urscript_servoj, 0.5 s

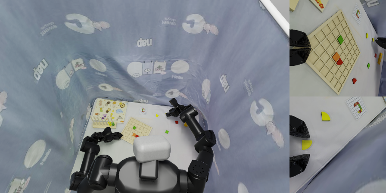R joints -56 -27 60 -59 -30 41 32, 616 -158 30, 35 40 -85, 75 -66 0, 37. L joints 14 29 6 -94 -4 4 -65, 367 239 15, 34 -72 -61, -91 -42 -1, 0. Camera -95 15 1438, 52 3 -85, 8 -100 1
servoj([-0.9708, -0.4785, 1.0539, -1.0326, -0.5280, 0.7186, 0.5545]) # right
rq_move(154) # right
servoj([0.2423, 0.5143, 0.1069, -1.6401, -0.0763, 0.0714, -1.1264]) # left
rq_move(255) # left

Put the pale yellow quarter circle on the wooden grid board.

servoj([-0.9614, -0.4734, 1.0564, -1.0158, -0.5244, 0.7036, 0.5535]) # right
rq_move(151) # right
servoj([0.2439, 0.5134, 0.1051, -1.6353, -0.0809, 0.0805, -1.1228]) # left
